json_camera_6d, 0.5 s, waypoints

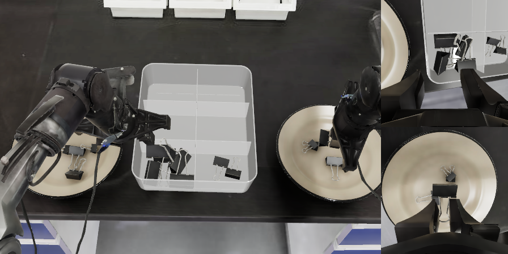R 280 22 861, -1 37 93, 18 -92 36, 12. L -101 24 818, 24 35 90, 97 -6 -24, 40. Camera 853, 1 -53 -84
{"right": {"position": [0.280, 0.022, 0.861], "rotation": [-0.984, -0.168, 0.055, 0.176, -0.915, 0.363], "gripper": 0.012}, "left": {"position": [-0.101, 0.024, 0.818], "rotation": [0.027, -0.933, 0.359, 0.970, -0.063, -0.236], "gripper": 0.040}}

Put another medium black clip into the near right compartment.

{"right": {"position": [0.280, 0.015, 0.839], "rotation": [-0.984, -0.171, 0.049, 0.177, -0.922, 0.344], "gripper": 0.007}, "left": {"position": [-0.261, 0.034, 0.831], "rotation": [-0.144, -0.903, 0.406, 0.987, -0.158, -0.003], "gripper": 0.039}}
